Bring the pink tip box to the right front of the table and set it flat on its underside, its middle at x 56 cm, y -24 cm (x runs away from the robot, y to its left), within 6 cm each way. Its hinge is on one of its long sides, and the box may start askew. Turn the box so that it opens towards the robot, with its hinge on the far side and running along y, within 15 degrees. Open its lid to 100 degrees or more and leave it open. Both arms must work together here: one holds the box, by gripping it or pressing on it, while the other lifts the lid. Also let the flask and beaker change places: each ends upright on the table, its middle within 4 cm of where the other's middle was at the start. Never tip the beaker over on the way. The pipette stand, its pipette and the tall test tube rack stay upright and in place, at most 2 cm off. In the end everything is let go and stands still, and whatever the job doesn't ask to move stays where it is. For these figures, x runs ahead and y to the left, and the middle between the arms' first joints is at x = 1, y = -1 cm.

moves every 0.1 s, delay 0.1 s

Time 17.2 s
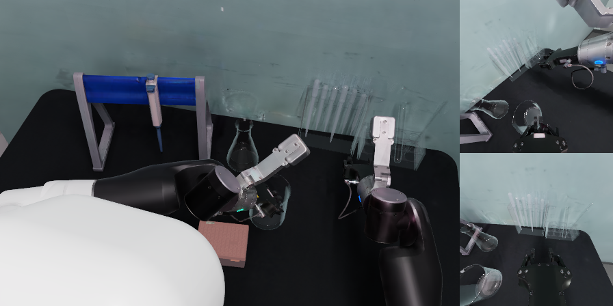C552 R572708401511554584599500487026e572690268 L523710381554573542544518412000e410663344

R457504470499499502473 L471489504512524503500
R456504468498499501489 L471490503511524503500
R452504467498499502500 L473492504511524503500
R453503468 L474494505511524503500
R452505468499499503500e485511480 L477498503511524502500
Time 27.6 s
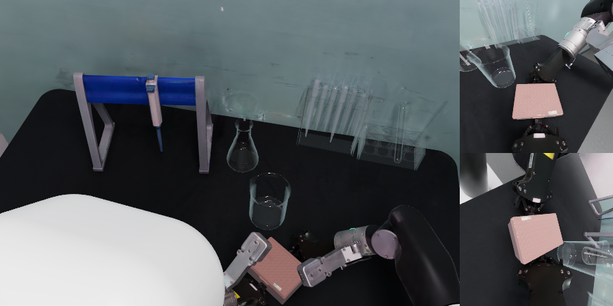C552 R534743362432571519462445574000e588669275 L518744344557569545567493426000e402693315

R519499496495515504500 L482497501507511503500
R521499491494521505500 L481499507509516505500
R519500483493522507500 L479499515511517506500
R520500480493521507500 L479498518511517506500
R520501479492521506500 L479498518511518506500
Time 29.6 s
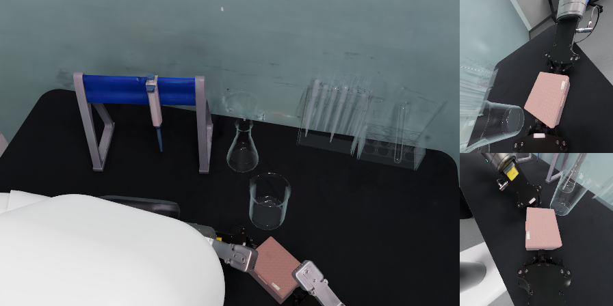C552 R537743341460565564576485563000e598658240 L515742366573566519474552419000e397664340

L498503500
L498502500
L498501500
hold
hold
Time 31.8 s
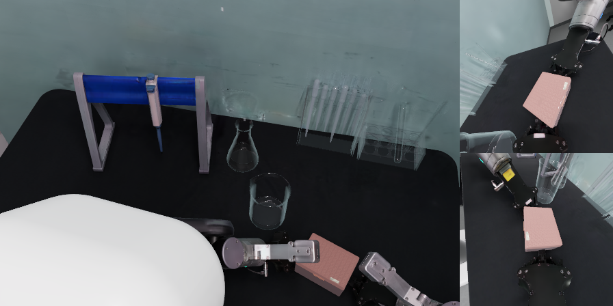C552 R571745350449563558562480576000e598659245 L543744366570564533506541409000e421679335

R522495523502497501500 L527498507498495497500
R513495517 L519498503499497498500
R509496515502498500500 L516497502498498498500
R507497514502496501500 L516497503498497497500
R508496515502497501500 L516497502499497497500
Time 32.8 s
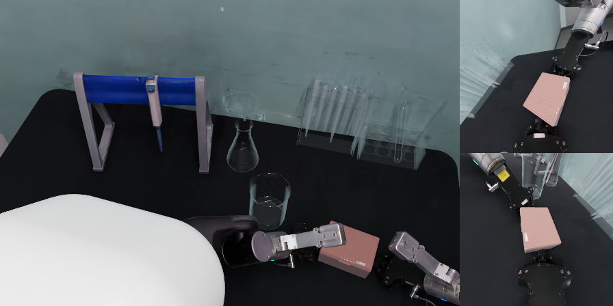C552 R583745360446562556557479579000e594666258 L553744373568562539517538409000e434682332

R501497508 L510496499498499498500
R501497508502498501500 L510497499498499498500
R500497507 L509496498
R498497505 L508496497
R496497504 L506496497
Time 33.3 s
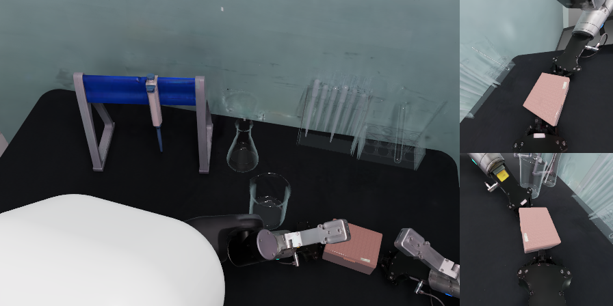C552 R586745362445562556557478580000e593668261 L555744374568562539520536409000e436682332

R495497503 L505496496
R495497502 L505496496
R495497502 L505496496
R495497502 L505496497
R495497502 L505496497
R495497502 L505496497
R495497502 L505496497
R495497502 L505496497
R495497502 L505496497
R495497502 L505496497
R501495494501504502500 L501496498
R506492487501510504500 L496496500
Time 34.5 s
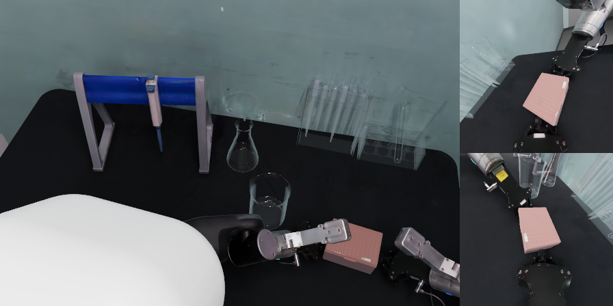C552 R586744362446561558559478578000e594666258 L555744373568562539520536409000e435682332

R503494478500517506500 L494495501498499497500
R499497473499523506500 L493496504497497496500
R491500467499523507500 L495498503495496495500
R487500465499523507500 L497499502493496494500
R483501471498523507500 L499500502493496493500
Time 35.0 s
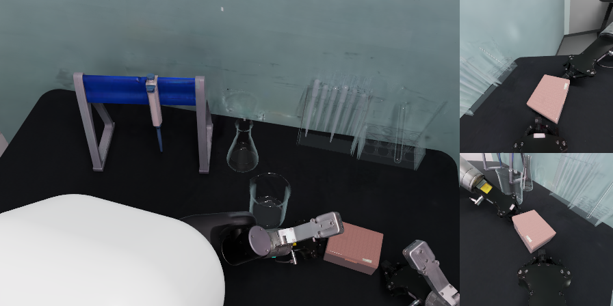C552 R586740353468553578587485547000e598658241 L554741373572559537525527407000e432683331

R478501476498523507500 L499501501493496493500
R469502489499523508500 L498502501492496494500
R461504498499523508500 L498502502492496494500
R458503508500520508500 L498502502493496494500
R458502512501518508500 L498503501493496494500
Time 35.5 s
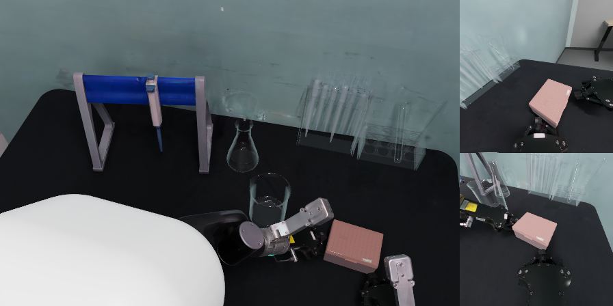C552 R574741350498552585600495505000e597656235 L555740373577554534533511406000e430686329

R470502516501512506500 L498502501492496494500
R476501518501505504500 L498502502492496493500
R491499513 L498502503496497496500
R496498506 L497504502
L498502502
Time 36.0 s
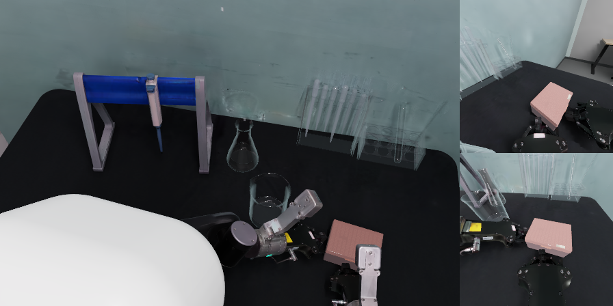C552 R566741356505551586600501494000e594666238 L555740373580550533538500407000e429688327

L498502502
L498502502
L498502502
L498502501
L499501501
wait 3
R505502503 L503502498499500501500
R510504507 L506505496
R510503507 L509502498
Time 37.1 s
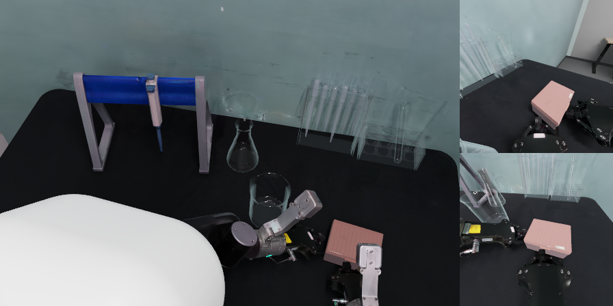C552 R567742357505551586600500494000e594667238 L555742373579551533539499408000e430688326

R505500506 L508500501
R501496504 L506498501
R501494503 L505498500
R500491503 L504498499
R501490502 L503499499
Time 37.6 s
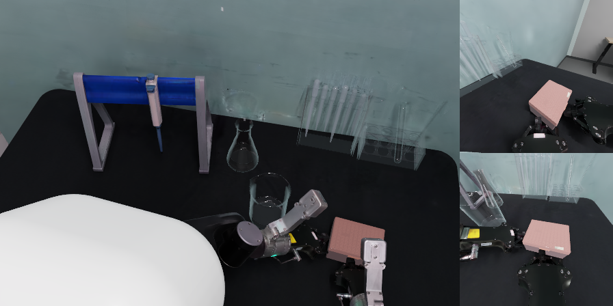C552 R568741359505551586600501494000e594667239 L557742373579552533539499408000e433688326

R502486503 L503499500
R504484504 L504499500e503495505
R504482506 L504498500e503494506
R504482507 L503498501
R504483508 L503498501
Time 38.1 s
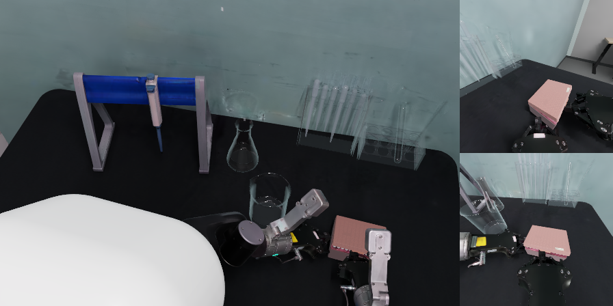C552 R569734361505552586600501494000e595664239 L558742374579552533539499408000e433686328

R504485509 L503499500
R503489507 L496493493
R501491505 L488487488
R500495503 L490492490
R500497501 L498490492
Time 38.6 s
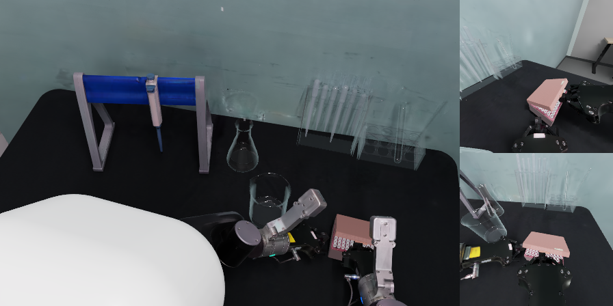C552 R571729364505551586600500494000e596663240 L555739372579551533538500408000e430686328

L502487490
L503485490
L502491493
L505495496
L507498497
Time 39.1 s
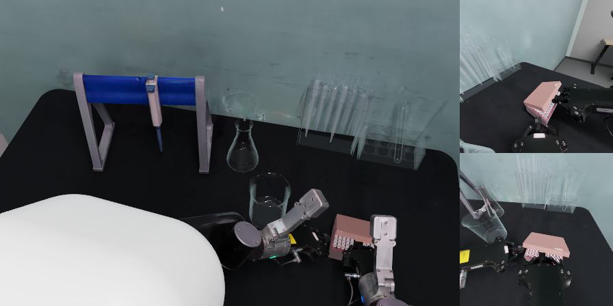C552 R571729364505551586600500494000e596662240 L556735369579551533538500408000e429687328

L509499497
L509499498
L509499498
L509498497
L506498498e506495504
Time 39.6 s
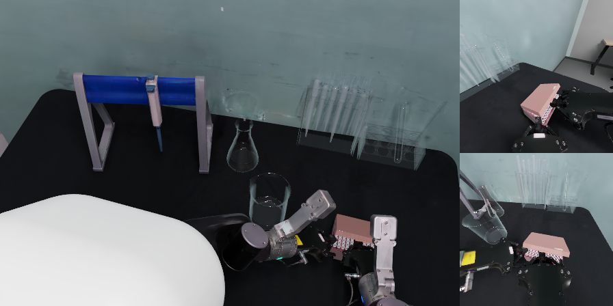C552 R571729364505551586600501494000e596662240 L559735368579551533539499408000e431686328

L503499499e503495505
L501499500
hold
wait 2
L503501500
L505503500
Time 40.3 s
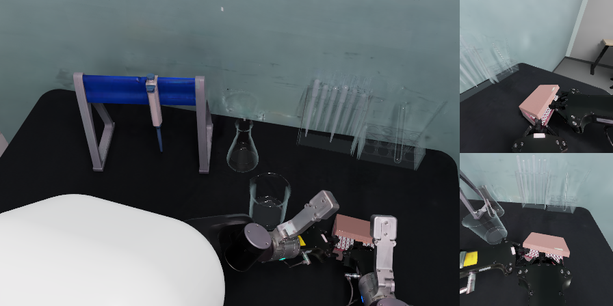C552 R571729364505551586600501494000e596662240 L560735368579551533539499408000e433685329

L504506499
L502509498
L500510498
L499511498
L497510497
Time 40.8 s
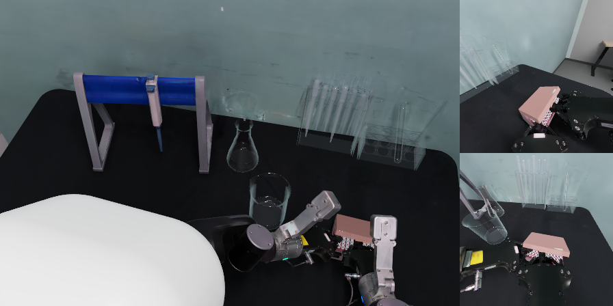C552 R571729364505551586600501494000e596662240 L562735369580549533539499408000e434685329

L496509497499500503500
L496509497499500503500
L496508497499501503500
L497508497
L497507497
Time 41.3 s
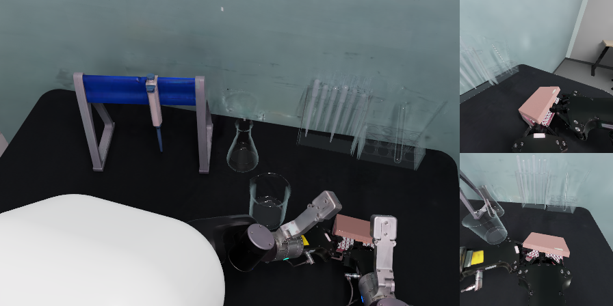C552 R571729364505551586600501494000e596662240 L562735369580550533538500408000e435685329

L497507497
L497507497
L497507497
L497507497
L497506497
L497506497
L497506498
R507496509 L497506498
R514492518 L497506498
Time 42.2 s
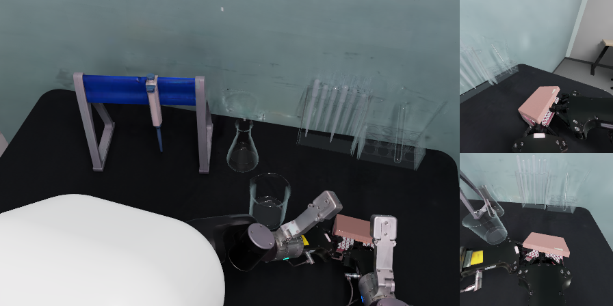C552 R571729364505551586600501494000e596663240 L562735368580550533538500408000e434685329

R515488523 L497507498
R510488522 L497506498
R506490521 L497505498
R507492521 L497505498
R507494521 L497505499
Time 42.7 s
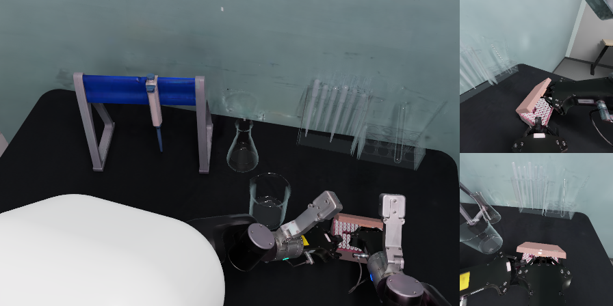C552 R576724374505552586600500494000e595665245 L562735368580551533538500407000e434685329

R506494521 L498505499
R506495521 L498505499
R506497521 L498505499
R504498513 L498505499
R503500512 L498505499
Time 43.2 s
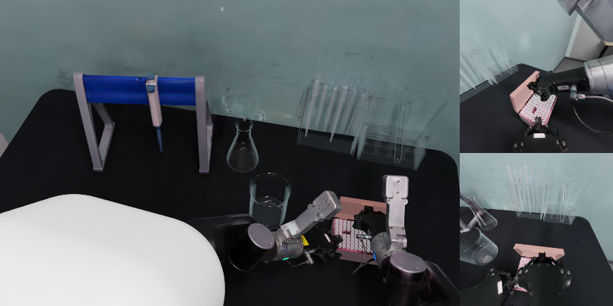C552 R579723383505551586600501494000e593669251 L562735368580551533538500407000e434685329

R503503512 L498505499
R503504512 L498505499
R501502507 L498505499
R501503506 L498505499
R501504506 L498505499
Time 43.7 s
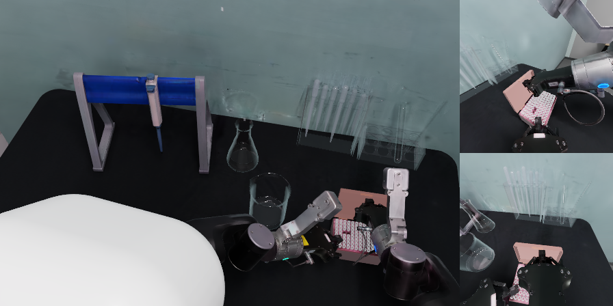C552 R580724387505551586600501494000e592671254 L562735368580551533538500407000e434685329

R501505507 L498505499
R501504507 L498505499
R501504507 L498504499
R501503505 L498504499
R500502502 L498504499
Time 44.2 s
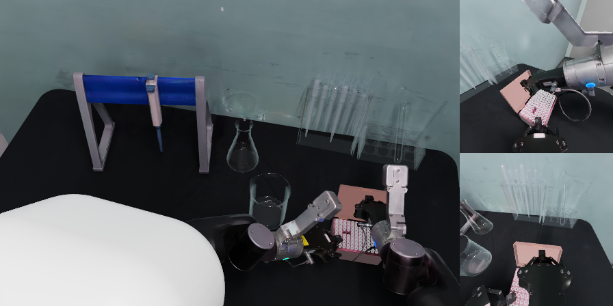C552 R581725390505551586600501494000e591672256 L562735368580551533538500407000e434685329

L498504499
L498504499
L498504499
L498504499
L498504499
L498504499
L498503499
R498495490499500500540 L492496497499500501540
R496489480499500500540 L487489496499500501540
R494483466500500499540 L479482496500499500540
R493481457500500499528 L475475494501499499529
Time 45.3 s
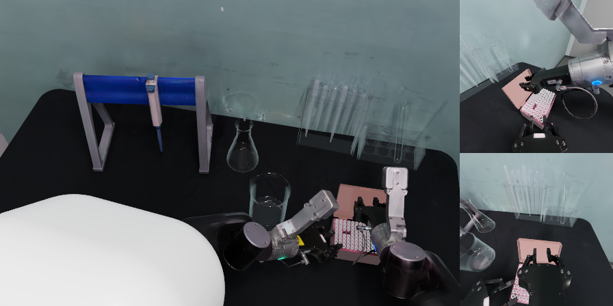C552 R579723385505552586600501494034e593669252 L558733367579553532538500408033e430685329

R500485449499500500515 L476474482500501499516
R510488445499502500506 L479473471500502499508
R528494449499507499500 L485473462
R539497455498511498500 L489475458499502499500
R543498461498511498500 L493478461499503499500
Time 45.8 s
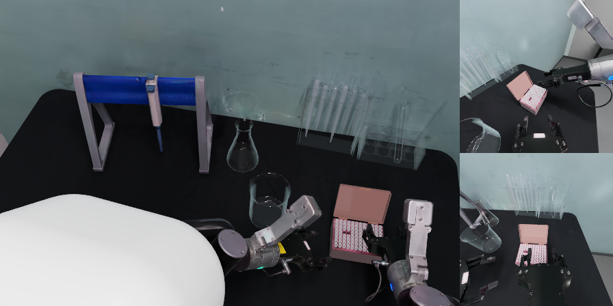C552 R585716362510551585599502487054e599650236 L547721355579553532537500407055e417687328

R539497466498509499500 L494481467
R531499473498507499500 L495485475500501500500
R523500479498505499500 L497487479
R511500489 L499492490
R504500496 L501496496
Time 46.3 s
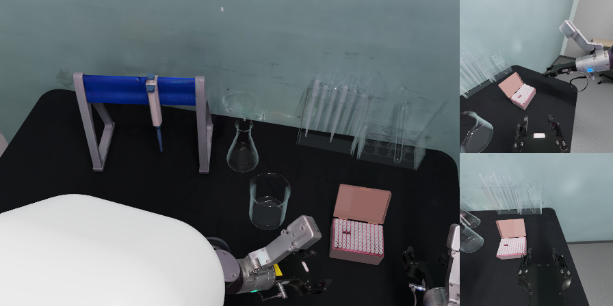C552 R601714349523553582596500473054e600632233 L544714341579553529535500406055e414689325

L501498500
L501498500
L501498500
L501498500
L501498500
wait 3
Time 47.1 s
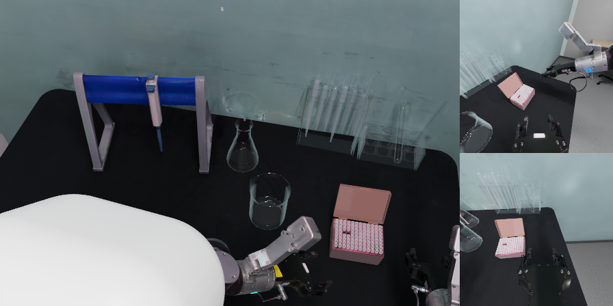C552 R601714349523553582596500473054e600631233 L545714341579553529535500406055e414689325

hold
hold
hold
hold
hold
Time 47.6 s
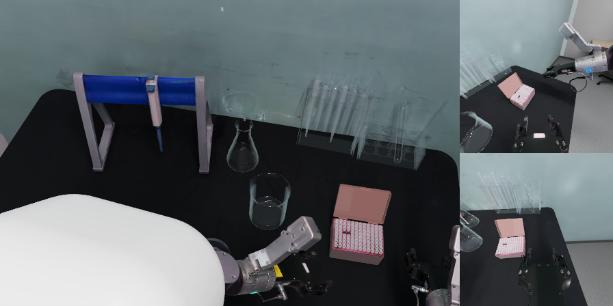C552 R601714349523553582596500473054e600631233 L545714341580553529535500406055e414689325

hold
hold
hold
hold
hold
